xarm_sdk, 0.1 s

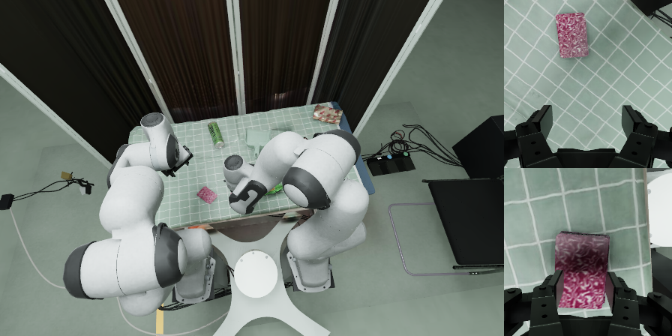R 277 34 57, -1 0 -100, -99 11 1, 40. L 356 271 231, -1 1 -100, -69 72 1, 64. Camera -164 -11 1188, 46 -2 -89, -8 -100 -2
right.set_servo_cartesian([277.4, 34.4, 56.7, 179.6, 0.1, -96.6])
right.set_gripper_position(395)
left.set_servo_cartesian([355.6, 271.2, 230.5, 179.3, 0.1, -136.5])
left.set_gripper_position(642)

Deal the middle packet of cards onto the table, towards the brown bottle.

right.set_servo_cartesian([280.1, 35.7, 55.8, 179.7, 0.2, -97.1])
left.set_servo_cartesian([355.5, 266.4, 233.0, 179.8, -0.3, -136.7])
